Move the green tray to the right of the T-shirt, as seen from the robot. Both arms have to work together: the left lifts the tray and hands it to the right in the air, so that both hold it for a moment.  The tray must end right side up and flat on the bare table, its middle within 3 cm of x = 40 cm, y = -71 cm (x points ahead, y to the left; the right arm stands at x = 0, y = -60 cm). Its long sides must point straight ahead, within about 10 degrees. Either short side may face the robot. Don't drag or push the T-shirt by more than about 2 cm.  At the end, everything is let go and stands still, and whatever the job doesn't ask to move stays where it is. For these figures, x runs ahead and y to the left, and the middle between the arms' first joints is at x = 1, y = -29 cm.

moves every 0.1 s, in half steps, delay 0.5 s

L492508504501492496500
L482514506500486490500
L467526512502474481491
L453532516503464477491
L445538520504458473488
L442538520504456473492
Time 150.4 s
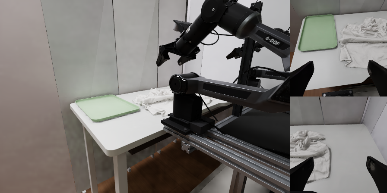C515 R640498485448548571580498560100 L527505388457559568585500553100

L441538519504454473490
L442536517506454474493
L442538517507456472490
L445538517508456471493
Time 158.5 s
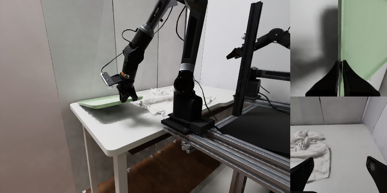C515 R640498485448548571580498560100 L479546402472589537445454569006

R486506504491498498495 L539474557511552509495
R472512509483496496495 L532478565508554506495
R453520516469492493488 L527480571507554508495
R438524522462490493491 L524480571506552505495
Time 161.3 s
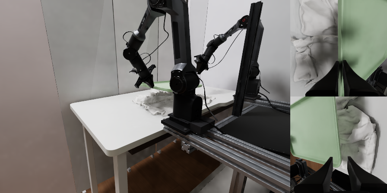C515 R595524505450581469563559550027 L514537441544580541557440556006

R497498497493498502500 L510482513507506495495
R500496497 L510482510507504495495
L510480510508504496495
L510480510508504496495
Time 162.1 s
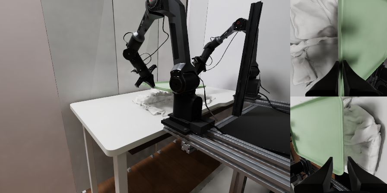C515 R593526506450578462562563547027 L515537443547580537561440552006

L500496503
hold
hold
hold
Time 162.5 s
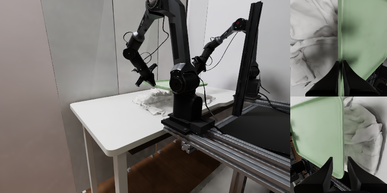C515 R593526505450577460561564547027 L516536444549579537561438550006

hold
R493516497500498503500
R486532491
R480548489501498506500
R479554488501500506500
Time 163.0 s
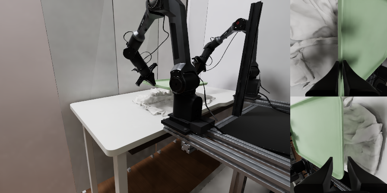C515 R593526505450577460561564547027 L516535445549578538561438549006

R480548489
R482538491500500503500
R484532492
R486528491
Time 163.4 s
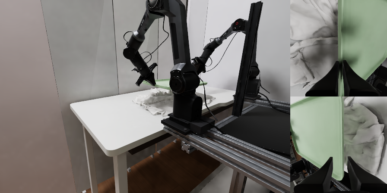C515 R592528505449576459560565547027 L516535445549578538561438550006

R489522491
R492520491
R492520491
R492520491
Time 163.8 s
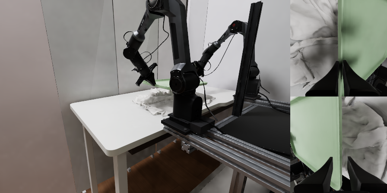C515 R589534503447574458558567546027 L516535445549578538561438550006

R491520492
R493516492
R497512495
R500508497
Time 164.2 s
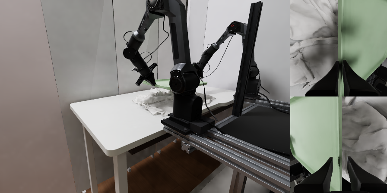C515 R587537502447574458557568546027 L516535445549578538561438550006

R500508497
R500508497
R500508497
R500506497
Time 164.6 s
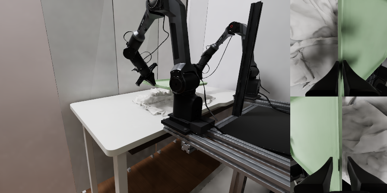C515 R586539501447574458557568546027 L516535445549578538561438550006

R501504498
hold
hold
hold
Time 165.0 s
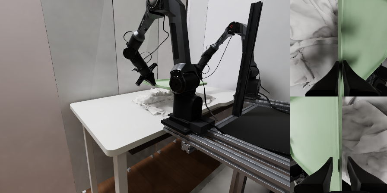C515 R586539501447574458557567546027 L516535445549578538561438550006

R500500500502498501473
R500500500502498501473
R500500500500500500487
R500500500500500500493
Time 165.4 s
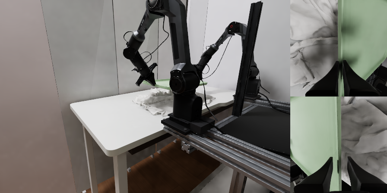C515 R586540501447574459558567547027 L516535445549578538561438550006

R500498500500500500493
R500500500500500500493
hold
hold
